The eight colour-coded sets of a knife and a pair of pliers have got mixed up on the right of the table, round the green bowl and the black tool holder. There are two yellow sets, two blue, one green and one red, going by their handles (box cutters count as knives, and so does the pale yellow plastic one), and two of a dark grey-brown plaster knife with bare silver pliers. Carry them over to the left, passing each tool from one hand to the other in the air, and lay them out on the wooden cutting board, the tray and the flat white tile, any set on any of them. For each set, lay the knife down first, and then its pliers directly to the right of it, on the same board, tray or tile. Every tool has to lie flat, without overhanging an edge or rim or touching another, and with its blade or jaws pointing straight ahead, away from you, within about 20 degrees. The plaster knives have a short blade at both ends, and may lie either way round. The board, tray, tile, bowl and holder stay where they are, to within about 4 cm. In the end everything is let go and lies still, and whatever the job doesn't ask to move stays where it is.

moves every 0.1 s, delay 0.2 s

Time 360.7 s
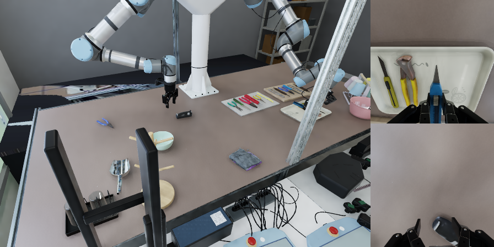C535 R472682561500600500557500582073 L711691567483594530413500451025

R416476497
R430476498500502500500
R446479499
R462484500
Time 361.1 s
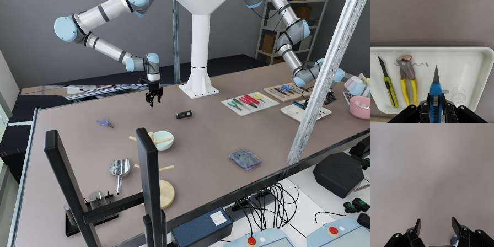C535 R447677559500600500558500581073 L711691567483594530413500452025

R476489500
R487494501
R493497501
R497499501
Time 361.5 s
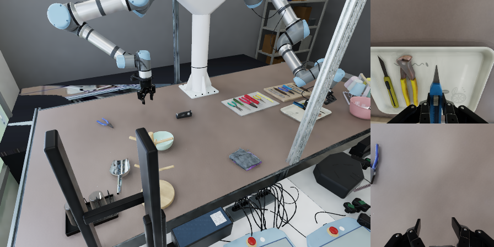C535 R437673559500600500559500580073 L711691567483594530413500452025

hold
hold
hold
hold
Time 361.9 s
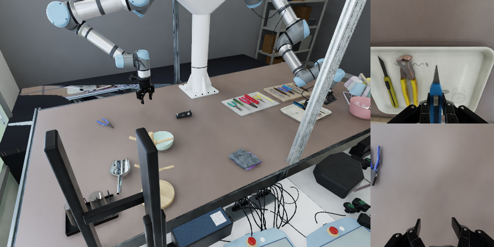C535 R436673559500600500559500580073 L711691567483594530413500451025

R496503498
R484513492
R465526482500501500500
R441540472500502500500
R416550463500503500500
R393554458500504500500
R410542466500503500500
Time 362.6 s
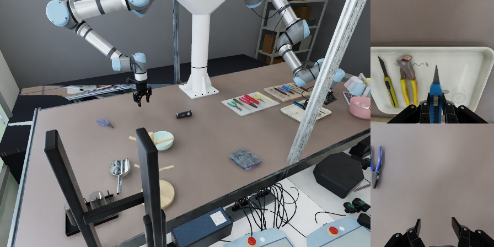C535 R429678556500600500560500580073 L711691568483594530413500451025

R396538467500503500500
R386531469500503500500
R374526472500503500500
R399518479
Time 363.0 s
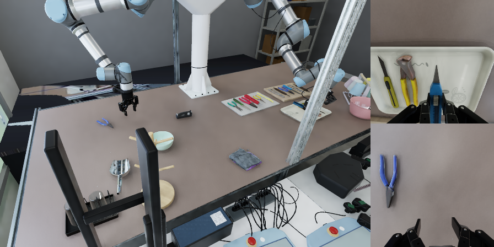C535 R406689547500600500562500578073 L711691568483594530413500451025

R401511484
R413505489500502500500
R428502492
R449500495
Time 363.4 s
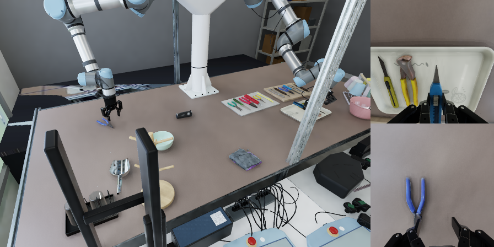C535 R380695542500600500564500577073 L711691568483594530413500451025

R468500497
R483500499
R491500500
R495500500
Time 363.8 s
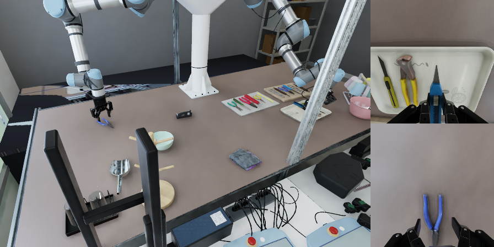C535 R366695540500600500564500577073 L711691568483594530413500451025

R497500500
hold
hold
hold
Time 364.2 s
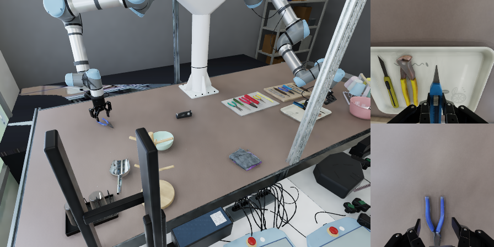C535 R364695540500600500564500576073 L711691567483594530413500451025

R499503500 L500506500
R499506500500501500500 L500512499
R499509500 L501518499
R500512500500502500500 L500522498
R501511500 L499520498
R502512500 L499517498
R502512500 L499515498
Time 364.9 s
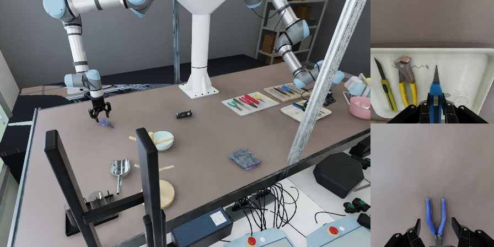C535 R363697541500600500565500576073 L711695568483594530413500451025

R503510500 L499511499
R503509500 L499509499
R503507500500500500460 L499506499500501500514
R503504500500500500460 L499504499500501500510
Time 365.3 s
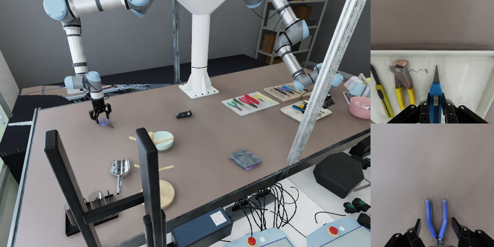C535 R363699540500600500566500575073 L711698567483594530413500451025

R503503500500500500460 L499502499500501500510
R502501500 L499501499500501500510
R502500500500500499460 L499500499500501500509
R502500500500500499460
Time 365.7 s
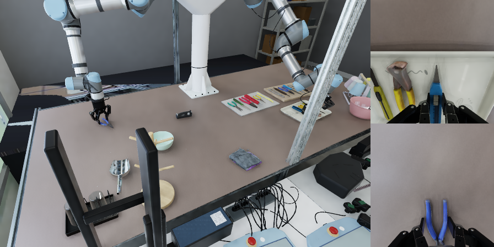C535 R363700540500600500566500575053 L711699567483594530412500452032

R502498500500500499460 L499497499
R502496500500500500460 L499494499
R502485500 L499483499
R502475501 L499473499
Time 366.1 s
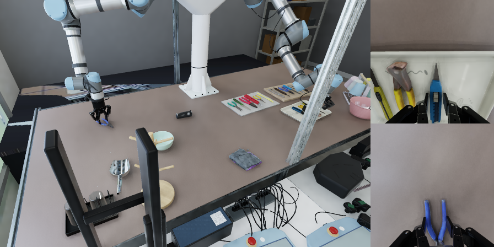C535 R363700540500600500566500575049 L711699567483594531412500452035

R506460502 L496459501500500500511
R511450504 L491448502499500500511
R511458504 L491457502499500500511
R509469504 L493468502499500500511
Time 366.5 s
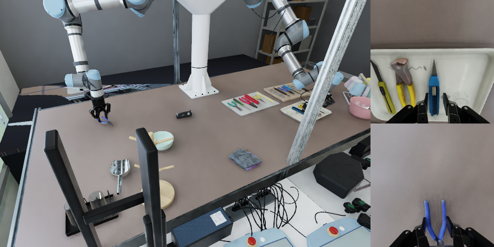C535 R364695540500600499566501575049 L710694567483594531412500453035

R506482503 L496481501
R504491502 L498490501
R502496501 L500495500
R501498500 L501497500
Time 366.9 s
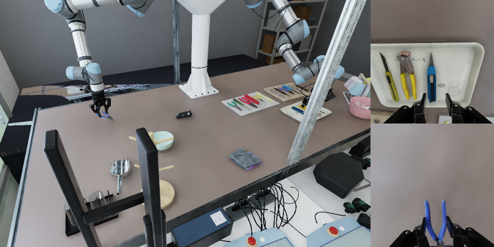C535 R366686541500600499566501575049 L708686568484594530412500453046

L501498500
L501498500
L501498500
hold
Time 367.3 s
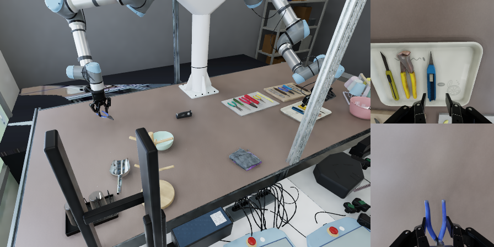C535 R366686541500600500566501575049 L708685568484594530412500453046

hold
hold
hold
hold
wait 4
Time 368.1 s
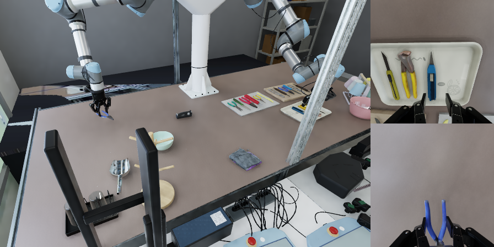C535 R366686541500600500566500575049 L708684568483594530412500453046

R505501499
R519502497
R539503494
R562502492500499500490
R585499491500498500490
R604494491
R618486493500497500490
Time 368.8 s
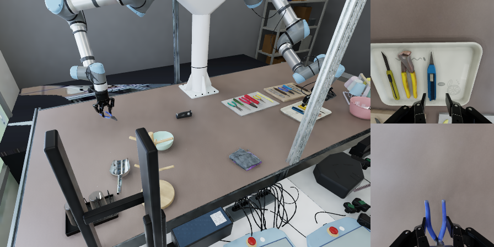C535 R374686540500600500566500575049 L708684568483594530412500452046

R626476497500497500490
R598478499
R597471503500497500490
R594464507500497500490
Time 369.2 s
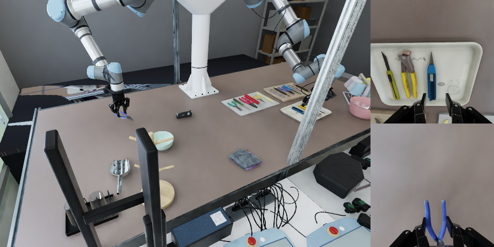C535 R401684538500600500564500577049 L708684568483594530412500452046

R595456511500497500490
R591451514500497499490
R580451516
R565456515
